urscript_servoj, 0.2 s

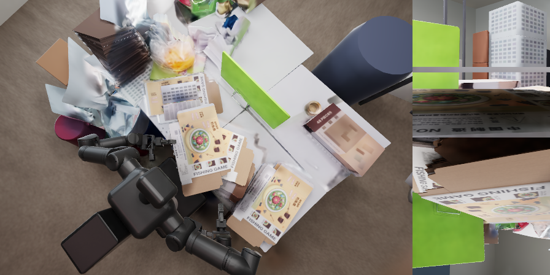R joints 47 -125 43 -133 25 22 -79, 204 -294 217, 66 73 -19, 15 13 98, 26. L joints 53 46 3 -115 -71 -17 38, 240 213 143, 77 -64 1, 0 -1 -100, 4. Camera 253 -105 1484, 13 14 -98, 75 -66 0
servoj([0.8241, -2.1756, 0.7577, -2.3216, 0.4297, 0.3851, -1.3830]) # right
rq_move(193) # right
servoj([0.9241, 0.7988, 0.0597, -2.0005, -1.2352, -0.2964, 0.6605]) # left
rq_move(244) # left

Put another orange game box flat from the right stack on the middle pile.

servoj([0.7950, -2.1650, 0.7756, -2.3007, 0.4368, 0.3751, -1.3713]) # right
servoj([0.9315, 0.8084, 0.0706, -1.9930, -1.2314, -0.3020, 0.6680]) # left
rq_move(255) # left
